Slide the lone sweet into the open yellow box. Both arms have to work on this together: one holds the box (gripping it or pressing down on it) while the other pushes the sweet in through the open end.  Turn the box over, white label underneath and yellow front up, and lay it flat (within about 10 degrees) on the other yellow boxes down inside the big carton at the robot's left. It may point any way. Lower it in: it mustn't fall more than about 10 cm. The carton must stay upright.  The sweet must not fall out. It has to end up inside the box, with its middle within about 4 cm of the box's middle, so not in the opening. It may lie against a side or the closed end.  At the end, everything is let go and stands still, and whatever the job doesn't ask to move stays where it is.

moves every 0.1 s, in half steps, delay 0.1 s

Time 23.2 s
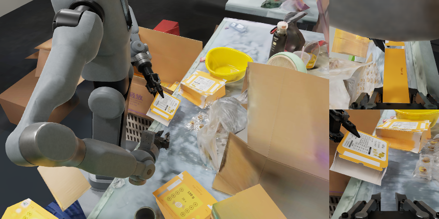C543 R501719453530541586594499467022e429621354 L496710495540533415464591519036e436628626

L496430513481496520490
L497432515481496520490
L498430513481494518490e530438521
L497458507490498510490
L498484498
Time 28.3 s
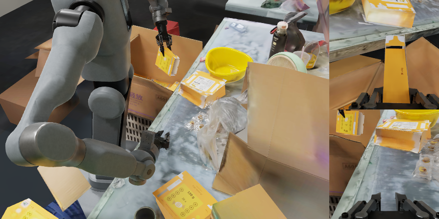C543 R501719453530541586594499467022e429621354 L503720593516564425418467454036e461588632

L489576496498484509490
L491552504499490506490
L493550505499490506490
L495564505500486508490
L490578500498484511490
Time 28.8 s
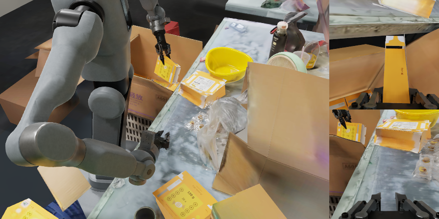C543 R501719453530541586594499467022e429621354 L501736591521563425426461446036e460601632

L493554505499488506490
L491552506501490506490
L493564505500486508490
L491576498498484509490
L491552504499490506490
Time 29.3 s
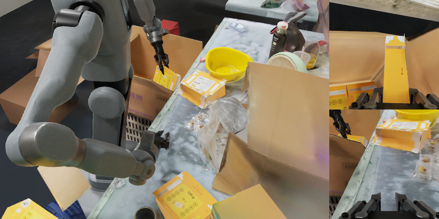C543 R501719453530541586594499467022e429621354 L500752590526563427435455439036e458616630

L493550505500488508490
L494564501500484508490
L490576490498482509490
L491552498500488508490e480548481
L490550502500488508490e480548479
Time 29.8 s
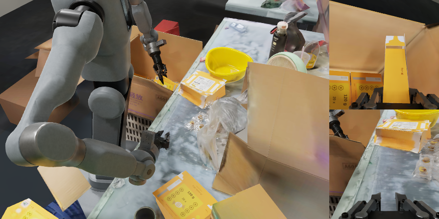C543 R501719453530541586594499467022e429621354 L498766588530564429446449432036e456631625

L498560500500484508490
L490576490498482511490
L495550497499488506490
L494548503500494502490
L496560501
